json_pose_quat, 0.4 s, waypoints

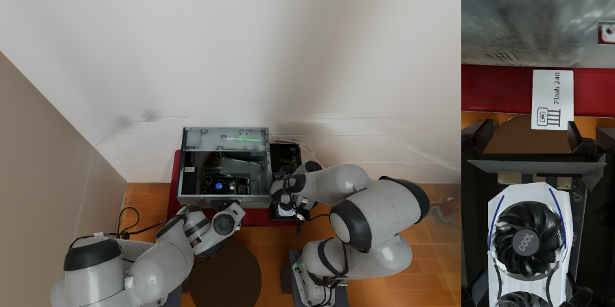R 320 -252 24, 3 12 -99, 0 -99 -12, 89. L 177 39 67, 24 0 -97, 1 -100 0, 89. Camera -89 17 1222, 48 0 -88, 0 -100 0
{"right": {"position": [0.320, -0.252, 0.024], "rotation": [0.059, -0.998, 0.001, -0.013], "gripper": 0.089}, "left": {"position": [0.177, 0.039, 0.067], "rotation": [0.001, -0.992, -0.004, -0.122], "gripper": 0.089}}

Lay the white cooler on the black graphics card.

{"right": {"position": [0.318, -0.266, 0.072], "rotation": [0.056, -0.998, 0.005, -0.015], "gripper": 0.090}, "left": {"rotation": [0.000, -0.993, -0.004, -0.122]}}
